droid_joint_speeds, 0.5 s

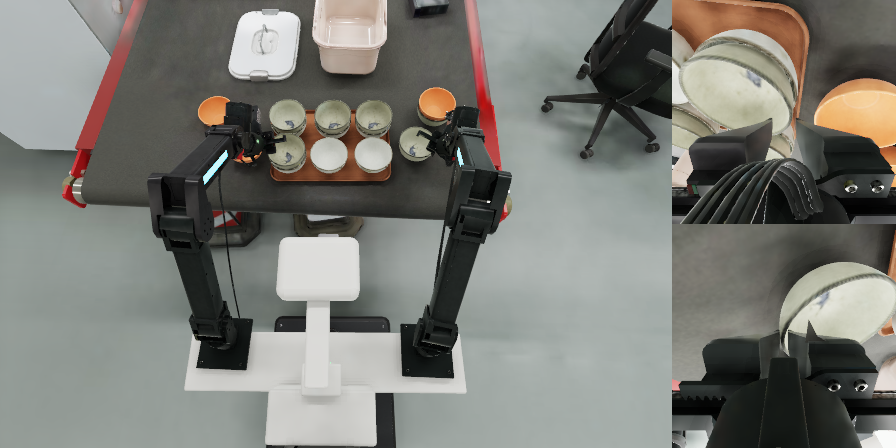R joints -10 136 104 -26 -13 16, 567 -311 48, 51 11 -85, 30 90 30, 8. L joints -3 122 91 -26 8 -10, 526 191 94, 50 -19 -84, -3 97 -23, 23. Camera -42 -40 937, 36 2 -93, 4 -100 -1

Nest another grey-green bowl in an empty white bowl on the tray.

[0.02, -0.13, 0.67, -0.83, -0.10, -0.25, 1.00, 0.05, -0.14, 0.01, -0.06, 0.00, -0.06, 0.57]
